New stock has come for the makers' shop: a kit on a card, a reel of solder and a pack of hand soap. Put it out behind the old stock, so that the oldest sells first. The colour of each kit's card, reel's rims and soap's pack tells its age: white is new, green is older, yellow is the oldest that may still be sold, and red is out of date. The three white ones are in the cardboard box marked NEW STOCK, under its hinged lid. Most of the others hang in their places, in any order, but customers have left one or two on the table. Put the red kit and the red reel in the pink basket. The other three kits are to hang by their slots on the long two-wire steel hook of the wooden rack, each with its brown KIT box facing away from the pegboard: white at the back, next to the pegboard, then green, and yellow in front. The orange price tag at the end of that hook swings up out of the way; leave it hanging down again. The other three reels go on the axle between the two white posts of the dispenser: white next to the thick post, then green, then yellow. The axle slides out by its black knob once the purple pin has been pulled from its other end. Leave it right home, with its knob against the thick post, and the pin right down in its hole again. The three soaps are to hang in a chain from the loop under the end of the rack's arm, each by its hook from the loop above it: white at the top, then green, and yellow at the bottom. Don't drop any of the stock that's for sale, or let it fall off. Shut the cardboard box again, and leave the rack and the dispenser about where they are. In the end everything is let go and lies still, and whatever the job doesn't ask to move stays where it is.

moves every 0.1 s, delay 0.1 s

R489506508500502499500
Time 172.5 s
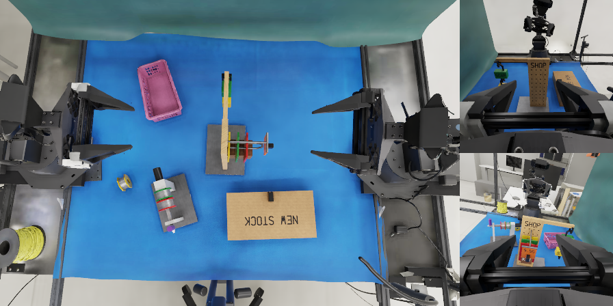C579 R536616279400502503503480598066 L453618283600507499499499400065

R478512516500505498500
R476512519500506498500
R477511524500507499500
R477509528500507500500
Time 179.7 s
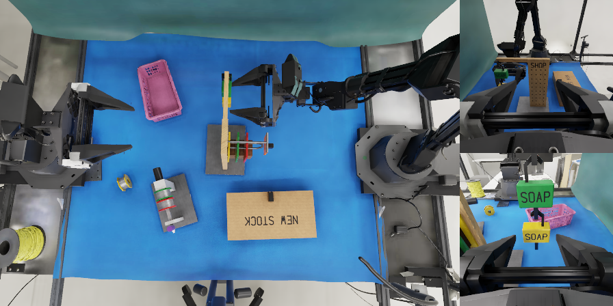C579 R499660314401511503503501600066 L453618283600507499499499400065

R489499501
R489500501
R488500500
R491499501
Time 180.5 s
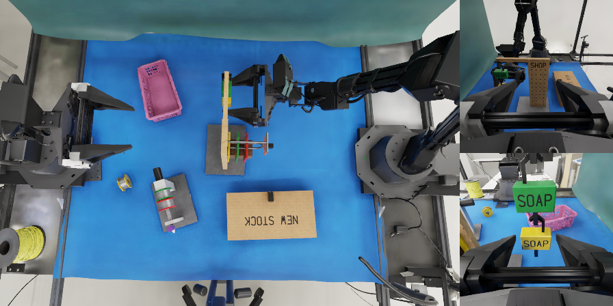C579 R495661314401512503503501600066 L453618283600507499499499400065

R498499500
R497499500
R498498500
R498498500
R498498500
R498498500
R497497500
R498498500
R498497500
R498498500
R498498500
R498498500
R498498499
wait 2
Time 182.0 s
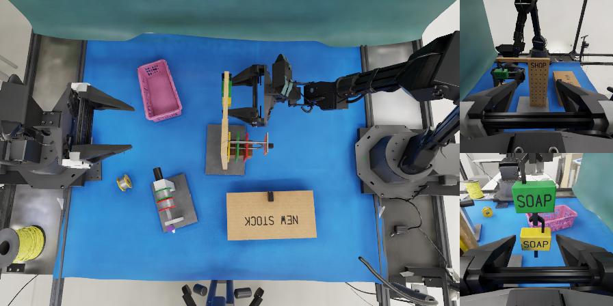C579 R494661314401511503503501600066 L453618283600507499499499400065

hold
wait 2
R500500501500501500492
R500500500500501500492
R500500500500500500484
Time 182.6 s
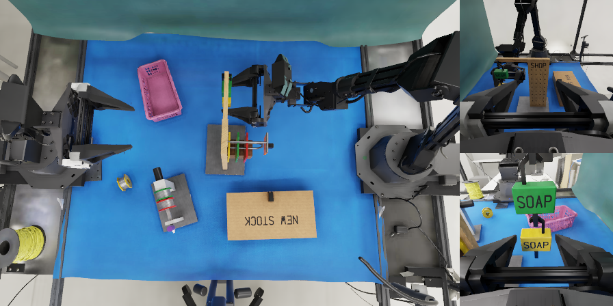C579 R494661314401511504504502600059 L453618283600507499499499400065

R500500500501500500484
R500500500501500500484
R500500500500500500484
R500500499500500500484
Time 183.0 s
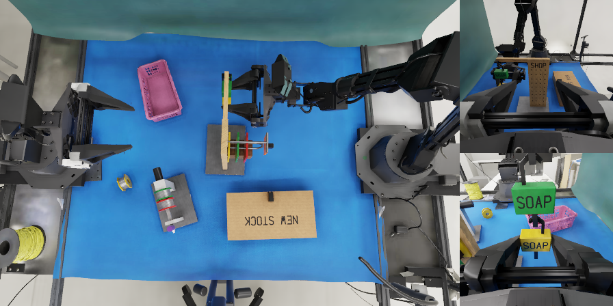C579 R494661314401511504504502600044 L453618283600507499499499400065

R501500500501500500492
R501500500501500500492
R501500500501500500492
hold
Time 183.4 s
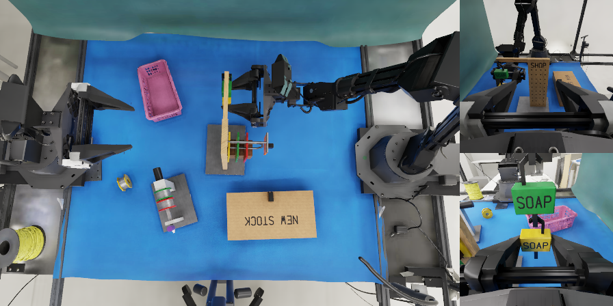C579 R494661314401511504504502600044 L453618283600507499499499400065

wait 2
R501498498494500500490
R501497495488499500490
R501495494483499500490
R501494493483499501490
R500493493484499501490
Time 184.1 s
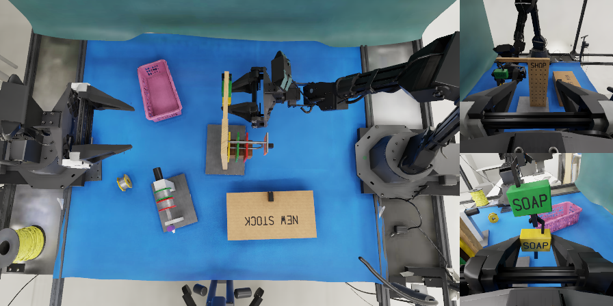C579 R494660313401512501504520598044 L453618283600507499499499400065

R501493492484499501490
R501493493490499501490
R501493496496499501490
R501495497
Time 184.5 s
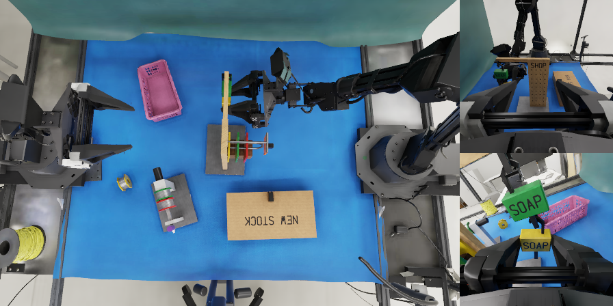C579 R494660311401511500503534594044 L453618283600507499499499400065

R500496498
R500496498
R500497498
R501496498
R501496498
R500497498
R500497498
R501497499
R501497500
R501497500
R501497500
R501497500
R501497500
R501498500
R501498500
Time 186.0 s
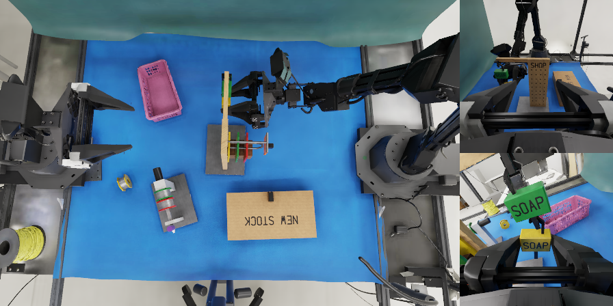C579 R494659311401511499503534594044 L453618283600507499499499400065

hold
hold
hold
hold
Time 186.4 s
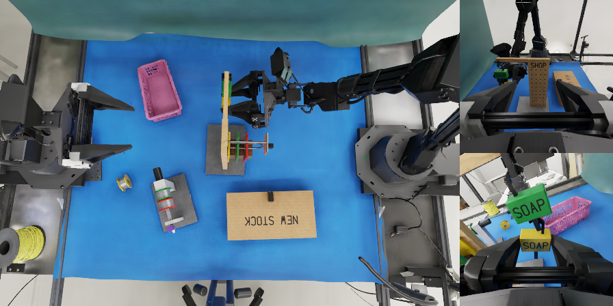C579 R494658311401511499503534594044 L453618283600507499499499400065

hold
R501500505
R501500510
R501499511
R499499513
R498498512
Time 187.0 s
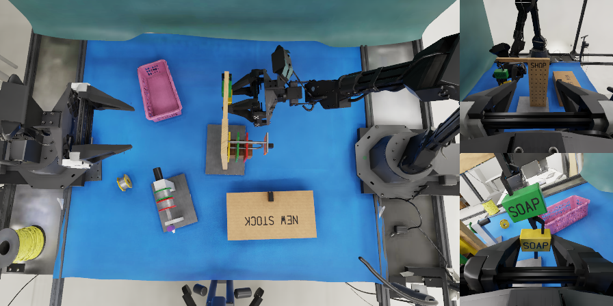C579 R495659313401511498502534594044 L453618283600507499499499400065

R498499511
R498502510
R497505509
R497508509
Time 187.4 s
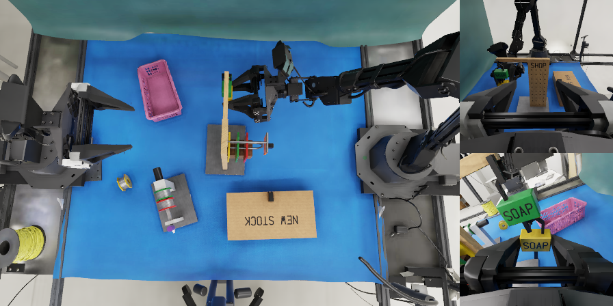C579 R495658315401511498502534594044 L453618283600507499499499400065

R498509508
R498506506
R497504505
R497504504
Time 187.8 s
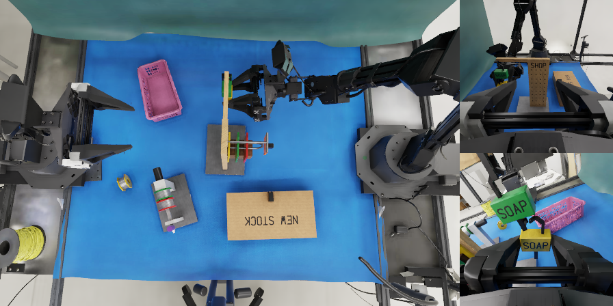C579 R495659315401511498502534594044 L453618283600507499499499400065

R498504503
R498504503
R498504503
R498504503
R498504503
R498504503
R498504503
R498503503
R498502503
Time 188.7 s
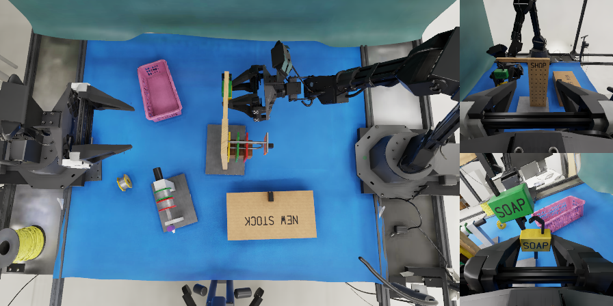C579 R495660316401511498502534594044 L453618283600507499499499400065

R499501502
hold
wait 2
R511499501
R522497502
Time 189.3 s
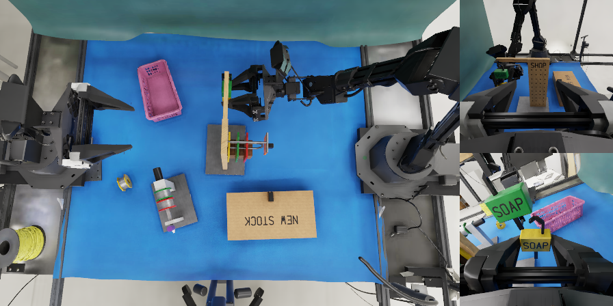C579 R495661316401511498502534594044 L453618283600507499499499400065

R522509506501504494490
R515520510502507489490
R504529511503509484490
R498533512502511482490
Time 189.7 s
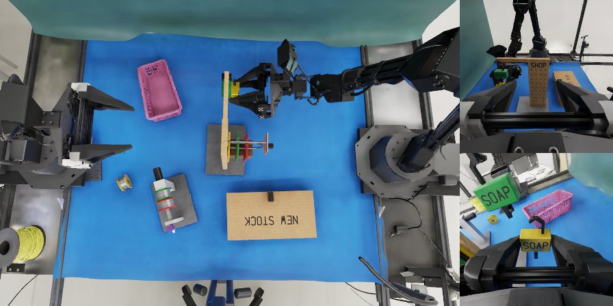C579 R500666321402521507513531594044 L453618283600507499499499400065

R494530512502511481490
R493525512502511481490
R496518512502511481490
R498512512502511481490
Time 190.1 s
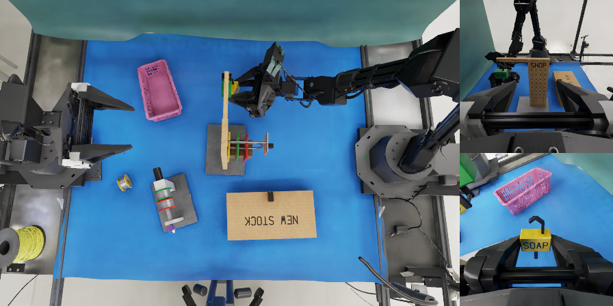C579 R499676327412543521533522592044 L453618283600507499499499400065

R501504509502510481490
R503498508501510481490
R506495507500508481490
R509494507499507481490
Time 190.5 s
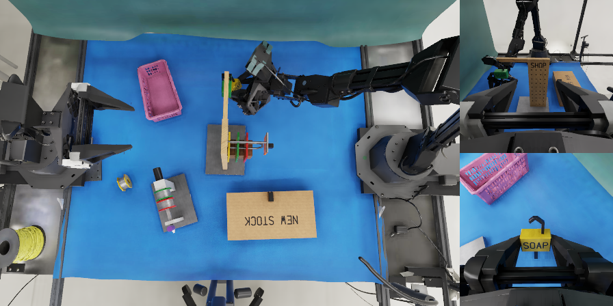C579 R501680331429563532548511587044 L453618283600507499499499400065

R511494508498506481490
R513494507497505480490
R513494507496503481490
R514494505495502483490
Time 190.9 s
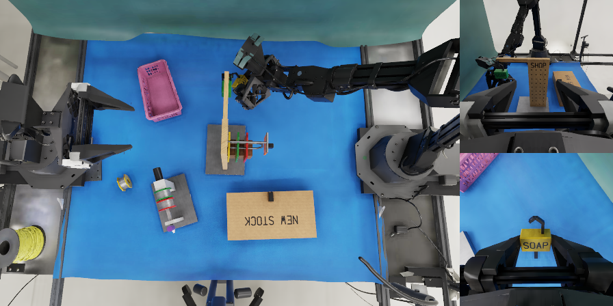C579 R506682334450580533554500584044 L453618283600507499499499400065

R515494504493501484490
R516493505492501485490
R516494502491501485490
R517497499490501485490
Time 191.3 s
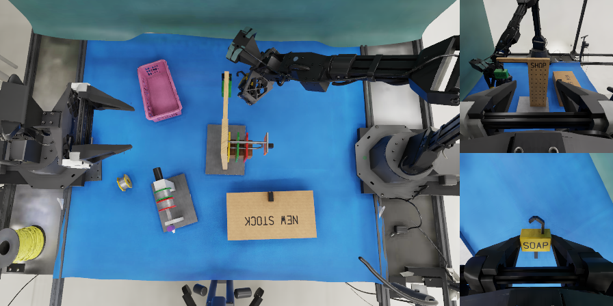C579 R512681335467591525554496584044 L453618283600507499499499400065

R517499496490500484490
R518501494489499484490
R518502493489499484490
R519502492489499485490
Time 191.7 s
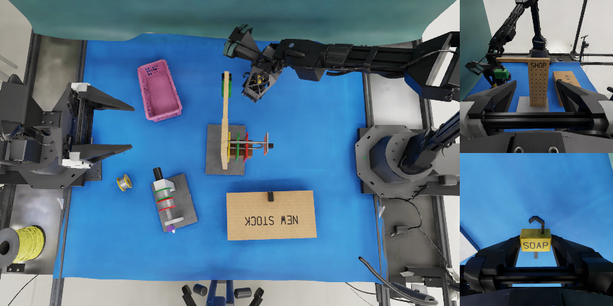C579 R518682333485598513553497585044 L453618283600507499499499400065

R518502492490499486490
R516502493491499487490
R514501495493499489490
R509499497496500493490
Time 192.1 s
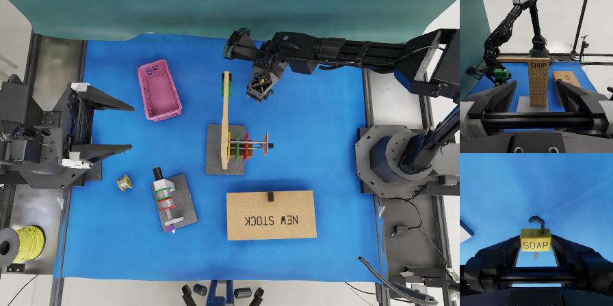C579 R524683331501600502551498586044 L453618283600507499499499400065

R508498498496500495490
R508499498496500495490
R509499498496500494490
R509499498496499493490
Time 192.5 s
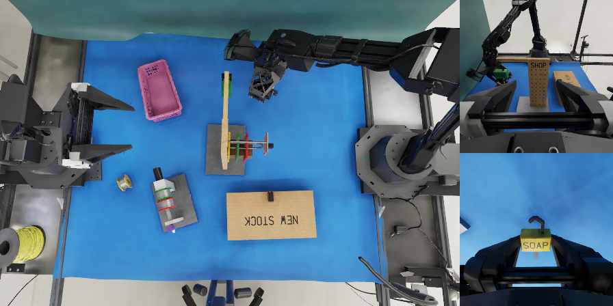C579 R527684330507600497551499586044 L453618283600507499499499400065

R509499497496499493490
R507499498497499495490
R505498500499500497490
R502498501
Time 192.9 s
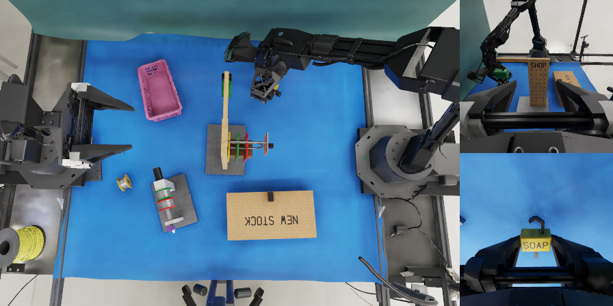C579 R529684329512599494550499586044 L453618283600507499499499400065

R502497500
R501497500
R501497500
R501497500
R501497500
R501497500
R500498500
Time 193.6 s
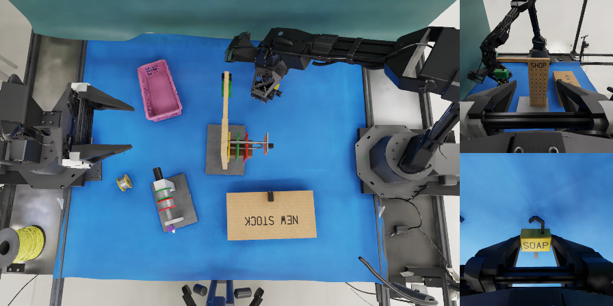C579 R529684329513599494550499587044 L453618283600507499499499400065

R500498500
R500498500
R500498500
R500498500
R500498500
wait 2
R500502500
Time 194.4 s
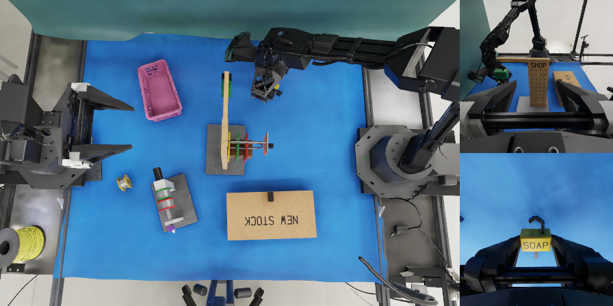C579 R529684329513599494550499586044 L453618283600507499499499400065

R499505500
R500506500
R501509500
R501511499
R502511498
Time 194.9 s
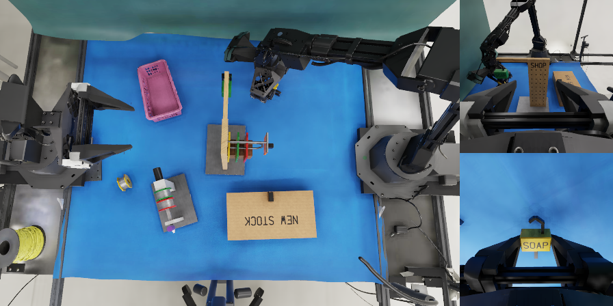C579 R528685330512599495550499586044 L453618283600507499499499400065

R503511498
R503512497
R504512497
R505512496
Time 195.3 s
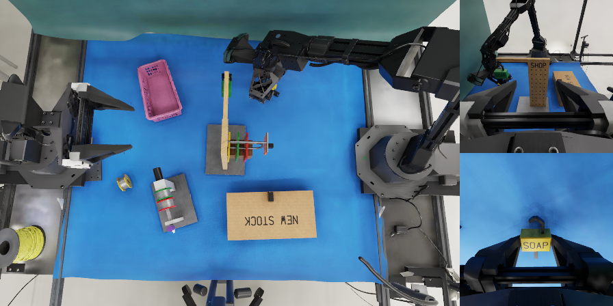C579 R527687330511599495550499586044 L453618283600507499499499400065

R506513496
R505512496
R505513496
R506513497
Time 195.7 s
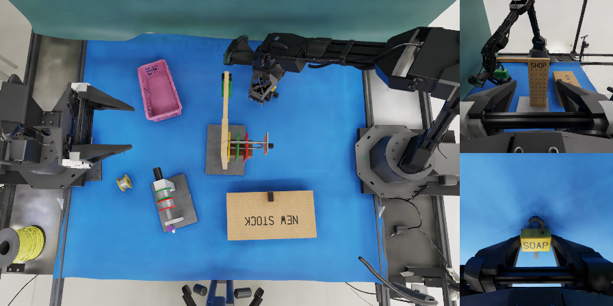C579 R527690330511599495550498586044 L453618283600507499499499400065

R506512496
R506510496
R500500500500500500490
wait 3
R500501500500500500518
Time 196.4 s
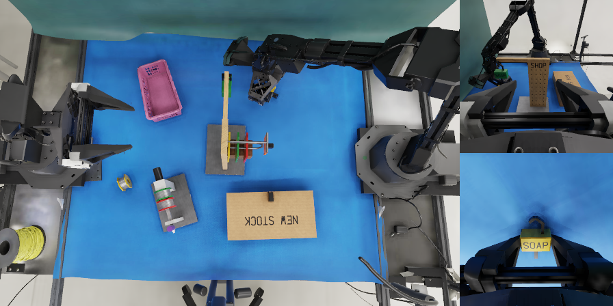C579 R527690330511599495550498586044 L453618283600507499499499400065

R500501500500500500518
R500501500500500500513
hold
hold
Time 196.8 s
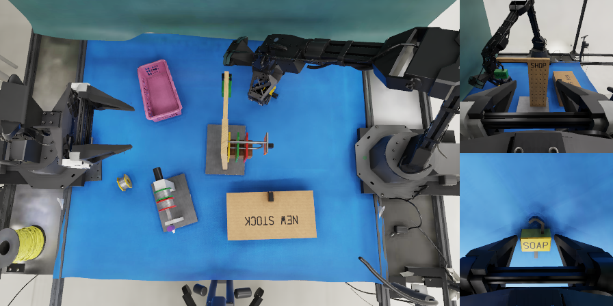C579 R527690330511599495550498586060 L453618283600507499499499400065

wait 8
R497486501501500501500
R494471503502500502500
R485468508507499508500
R475469512512499515500
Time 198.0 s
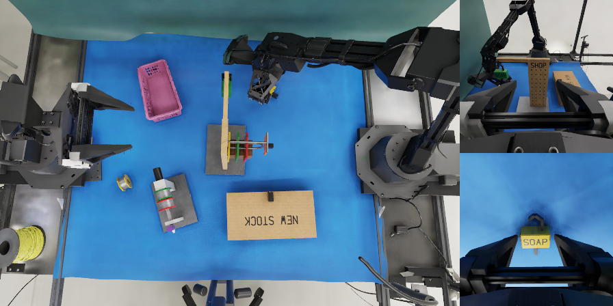C579 R526686331510599497550498586060 L453618283600507499499499400065

R472478513515498518500
R475485512515498518500
R480492511514498518500
R483495511514498519500
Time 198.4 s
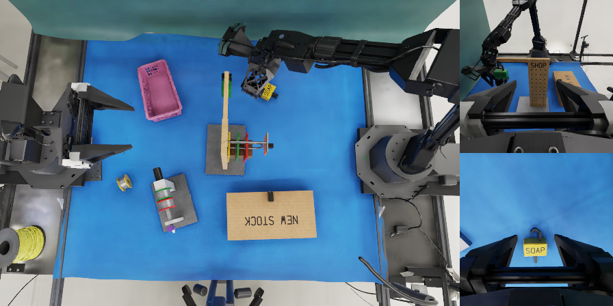C579 R517682336489598514550493586060 L453618283600507499499499400065

R485498511514497519500
R486500509515497520500
R487499504514497520500
R486497499513496520500
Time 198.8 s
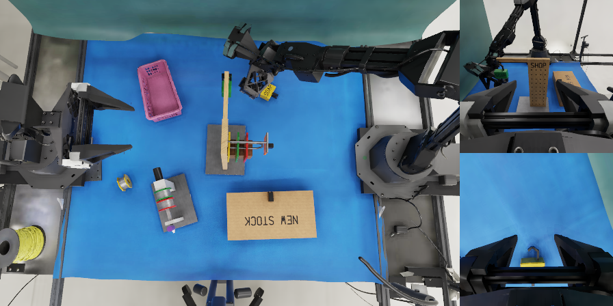C579 R513684340468590529550490586060 L453618283600507499499499400065

R485491493511494521500
R485487489509493521500
R486480487508493522500
R488476485507493522500
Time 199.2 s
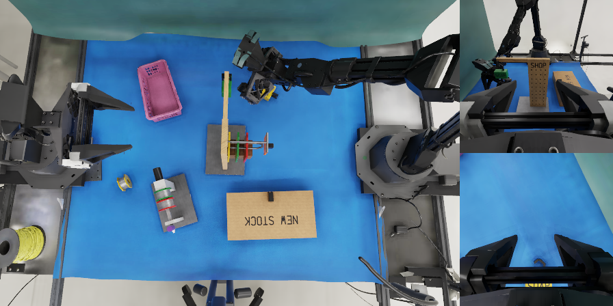C579 R508682338446576536546491588060 L453618283600507499499499400065

R491472485506492522500
R495471484505491521500
R499471483505490519500
R503470484505491519500
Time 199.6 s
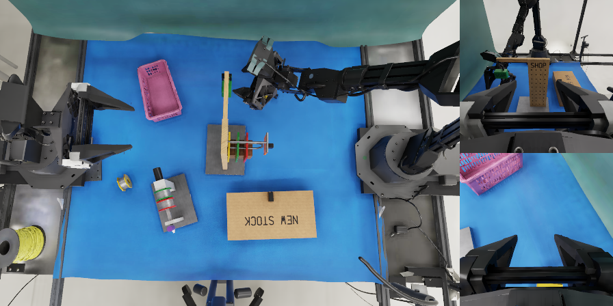C579 R504674332425558533538496592060 L453618283600507499499499400065

R507470485504491519500
R508471484504491519500
R509472482503491518500
R509472480503491518500
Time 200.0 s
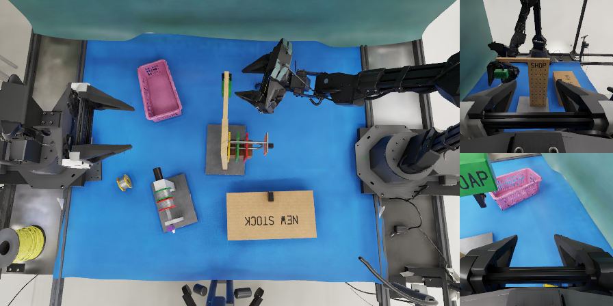C579 R506665327411539526528499596060 L453618283600507499499499400065

R506471479502490518500
R505471480502490518500
R502470480502490518500
R500469482501491518500
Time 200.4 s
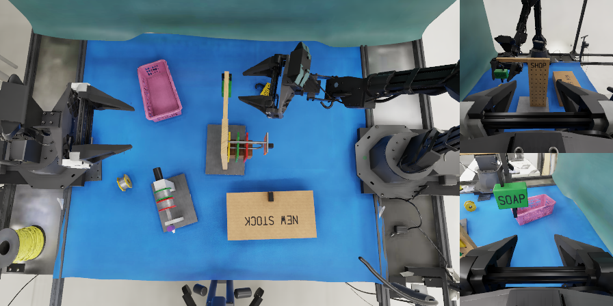C579 R506655320403518515516500599060 L453618283600507499499499400065

R497469482501491518500
R496469484501491518500
R498481490500494512500
R499493496500497505500
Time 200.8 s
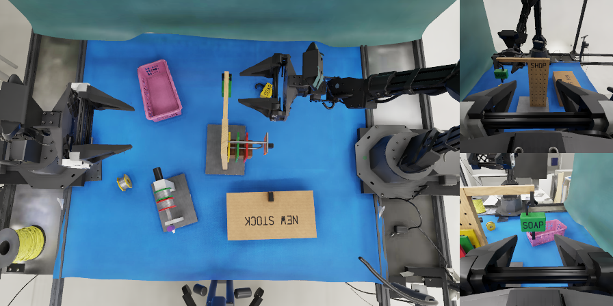C579 R505645314400498505505501600060 L453618283600507499499499400065

hold
hold
hold
R500500502
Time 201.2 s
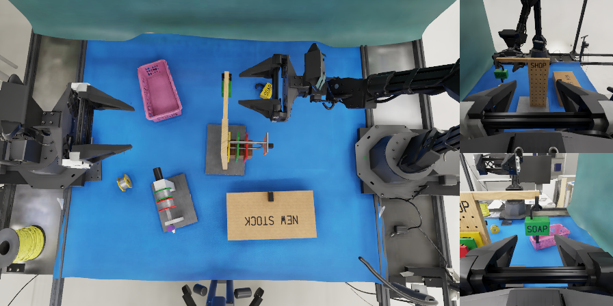C579 R505644314400498504504500600060 L453618283600507499499499400065

R500500502
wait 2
R493499501
R486498502499499501500
R487498501
